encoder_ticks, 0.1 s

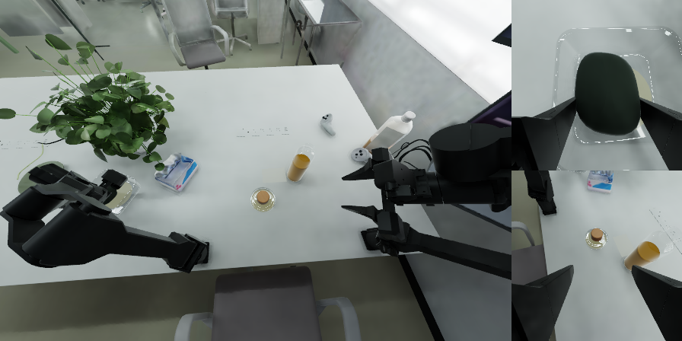R joints 51 47 63 -65 -12 -17, 107 -119 253, 24 63 -74, 95 -31 4, 71. L joints 59 102 60 -17 -2 -4, 213 674 49, 23 47 -85, 89 -45 0, 68. Camera -1 114 603, 46 -3 -88, -7 -100 0
2627,2586,2765,1312,1910,1854,71,2715,3207,2734,1854,2020,2003,68

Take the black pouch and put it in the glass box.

2627,2586,2765,1312,1910,1854,71,2715,3213,2727,1869,2019,2003,63
